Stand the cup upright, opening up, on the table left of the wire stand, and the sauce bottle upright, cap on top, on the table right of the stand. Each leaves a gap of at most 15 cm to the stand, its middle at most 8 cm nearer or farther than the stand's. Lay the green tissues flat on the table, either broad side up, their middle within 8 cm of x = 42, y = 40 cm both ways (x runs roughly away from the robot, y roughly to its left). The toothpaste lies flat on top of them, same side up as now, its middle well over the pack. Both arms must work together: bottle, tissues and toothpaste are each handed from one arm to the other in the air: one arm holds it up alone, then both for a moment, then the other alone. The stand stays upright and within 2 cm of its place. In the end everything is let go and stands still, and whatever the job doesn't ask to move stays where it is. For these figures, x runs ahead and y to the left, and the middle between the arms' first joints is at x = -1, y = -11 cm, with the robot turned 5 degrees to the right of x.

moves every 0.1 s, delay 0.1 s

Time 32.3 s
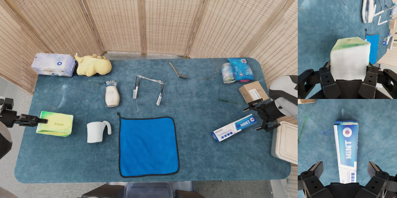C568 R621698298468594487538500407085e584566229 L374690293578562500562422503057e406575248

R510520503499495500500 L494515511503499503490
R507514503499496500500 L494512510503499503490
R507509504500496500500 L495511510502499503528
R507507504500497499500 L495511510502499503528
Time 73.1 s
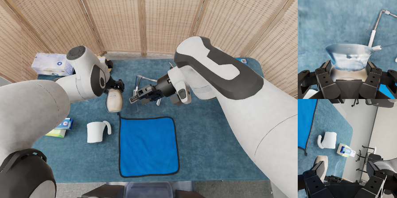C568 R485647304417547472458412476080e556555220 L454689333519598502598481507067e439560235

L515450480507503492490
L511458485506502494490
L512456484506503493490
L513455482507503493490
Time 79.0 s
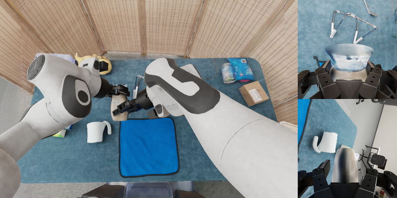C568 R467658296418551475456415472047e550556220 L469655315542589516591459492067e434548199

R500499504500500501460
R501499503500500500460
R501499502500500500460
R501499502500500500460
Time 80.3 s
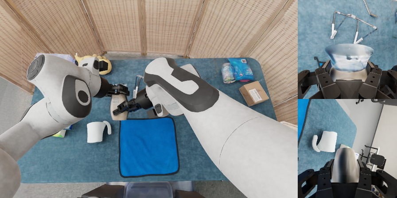C568 R466658297417551475456415472042e550556221 L469655315542589517591459492067e434548199

R501499501 L501501498499501500518
R501499501 L501501498499501500518
R501500500 L500501498499501500512
R500499497 L500502498
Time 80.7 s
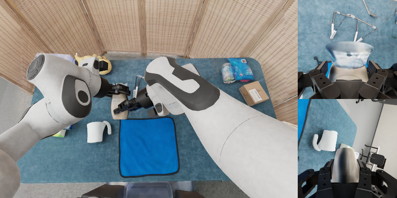C568 R467659298417550476456414472042e551557222 L469655315542589517591459491085e434548199

R498498495 L499503499
R498497495 L499503500
R498497495 L498502500
R498497496 L498502501
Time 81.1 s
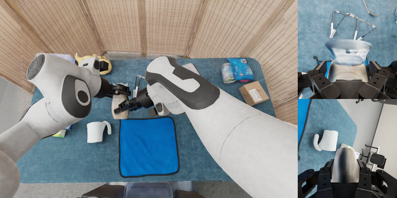C568 R467659298417550475456415472042e551557222 L470655315542589516591459491085e434548199

R499497496 L498502501
R500497497 L498502501
R501497498 L499502501
R501498498 L496496500
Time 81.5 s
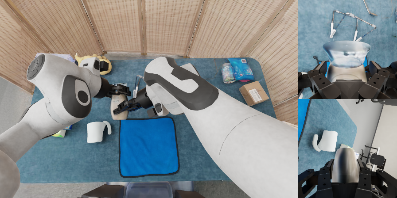C568 R466659298418551475456415471042e550557222 L469655315542589516591459491085e434548199

R502499498 L493489499
R502500498 L487475497
R502501498 L482461495
R502501498 L484462495
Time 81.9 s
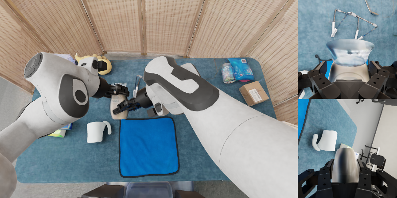C568 R466658298418551475456415471042e551556221 L467652314541590514591460491085e433548196

R508503501501500500490 L480465492498499501500
R514504505504500500490 L477472488495499503500
R525507513510500500490 L472484485490498505500
R534509519515499500490 L469494484487498507500
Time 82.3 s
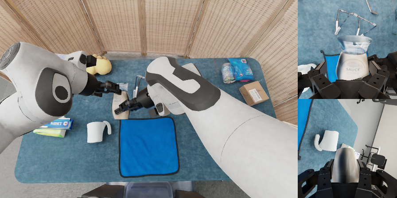C568 R469659299418552476456416470042e551556221 L459644310539592510592462494085e432548191

R535510520516499500490 L472500487487498507500
R538508522518499499490 L473501488487498507500
R540506524519499499490 L474501489486498507500
R540503524519499499490 L474500491486498507500
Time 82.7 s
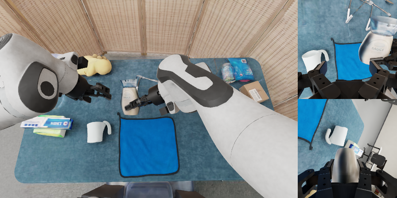C568 R480661305418555483456421457042e553556221 L450645304531595498595469501085e432548191

R542499525520499499490 L474501492485498507500
R543497525521499499490 L474502493485498507500
R543496525521499499490 L475504493485498507500
R543497525520499499490 L476508494486498507500
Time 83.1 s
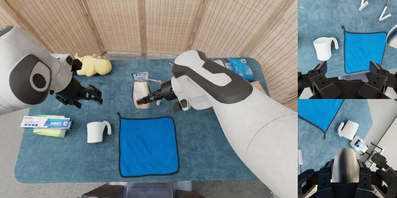C568 R492660312418557493457430443042e555555220 L441646299523596483597478508085e432548195

R544498525520499499490 L478512495486498507500
R543500525520499498490 L480514495486499506500
R543503526521499498490 L482517496486499506500
R543505528521499499490 L484519498486499506500
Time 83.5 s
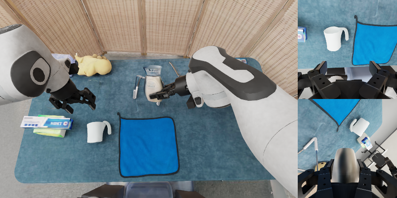C568 R505659319418558502457442431042e558555219 L434650295516594469598487513085e432549202

R541506529521499499490 L485520499487499506500
R541510531521500500490 L488522500489499505500
R540514533521500500490 L491523501490499504500
R539517533520500501490 L493523502491499503500
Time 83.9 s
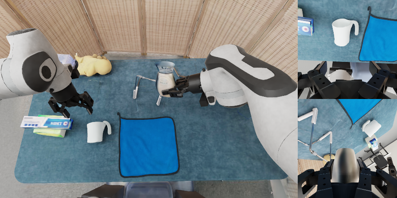C568 R518659325419558512458457420042e561555220 L429657292511590458599495515085e431550210

R537524534520500501490 L494524503493499503500
R537529535520500501490 L495525504494500502500
R535532535520500500490 L497525504495500501500
R533536534520499500490 L499525506
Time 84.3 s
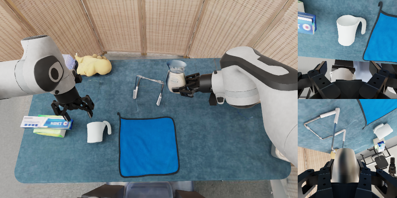C568 R530665331419554522459474413042e565558225 L426665290508586450599500517085e431551217

R531539534520499500490 L500526508
R530541533520500500490 L501526510
R527546531518500501490 L501528510
R524549528516501501490 L502529509
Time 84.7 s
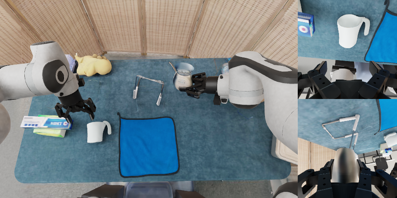C568 R538674336418550529460488409042e568563232 L426671290508585448599501517085e431553222

R521549526514501500490 L502529508
R515552522510501500490 L503528506
R510554519507501500490 L503526504503500499500
R506554517505501501490 L503524504503500499500
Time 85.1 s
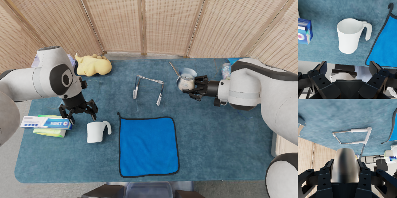C568 R542688339418547533461497408042e573571241 L426679291508585448599501517085e431555226

R504555515504501501490 L504526503503500499500
R504556514504502501490 L504528503503500499500
R504549514503502501490 L505529502503501499500
R504542513503502501490 L505528501503501499500
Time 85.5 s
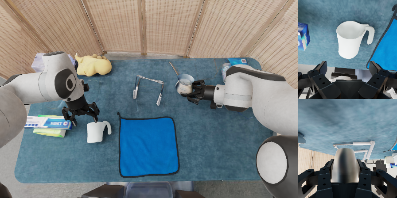C568 R542700340418547533462497408042e575577246 L425685290507585448599502517085e431556229

R504530513503502500490 L505525500503501498500
R504521513503502500490 L506522499503501498500
R503514512503503500490 L506516501503501498500
R503510511503503500490 L506511503504501498500
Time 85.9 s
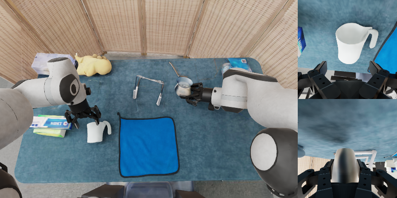C568 R543706341418547533462497408042e576582250 L425690288507585448599502517085e431557231

R502510509503503500540 L506507505504501498500
R502510508503502500540 L506505506504501498500
R502510508502502500540 L506504505504501498500
R501510506502502501537 L506504505504501498500
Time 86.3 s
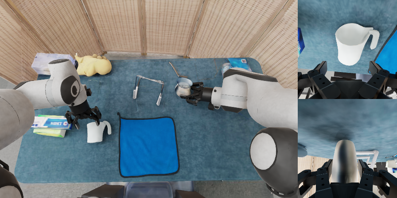C568 R543705342418546534461499408057e576582250 L425691289507585449599502517085e431557232

R501511504501501500528 L506504504503501498500
R501510501500501500520 L506502502
R501507500500500500512 L505501501
R500503500 L503500500
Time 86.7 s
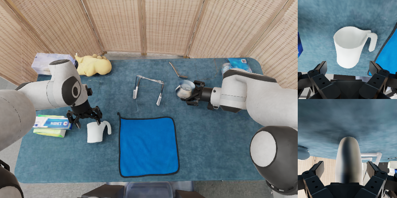C568 R543708343418545536460500408085e577584251 L427692290508587451599501516085e431557232

hold
R500498500
R500497499
R500498499
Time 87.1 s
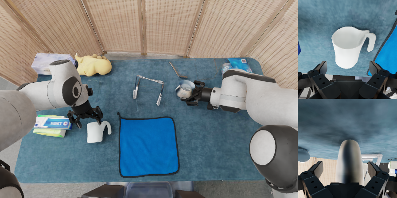C568 R543708343418545536460500408085e578585251 L427692290508587451599500516085e431557232

R500498498
R500498498
R500498498
R505494496
R510490493
R521482488
R530475482
R525476481
